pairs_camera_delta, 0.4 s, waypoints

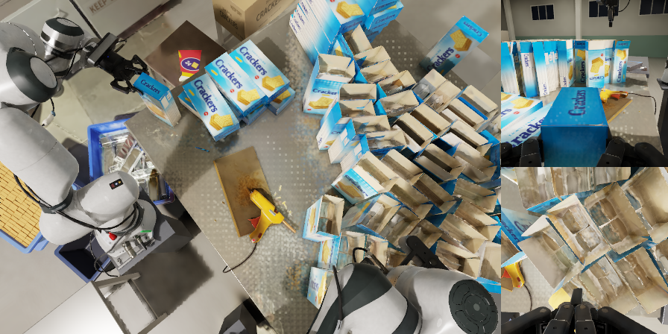R 287 273 732, 0 26 97, 64 74 -20, 0. L -362 -281 1059, 83 56 3, -54 81 -22, 57. Camera 1173, 0 -26 -97

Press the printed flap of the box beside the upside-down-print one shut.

R: position x=+0 y=+0 z=+0 rotation rx=+0.0 ry=+0.0 rz=+0.0 grip=-1 | L: position x=-7 y=-3 z=+4 rotation rx=+0.1 ry=-0.2 rz=+0.2 grip=-1
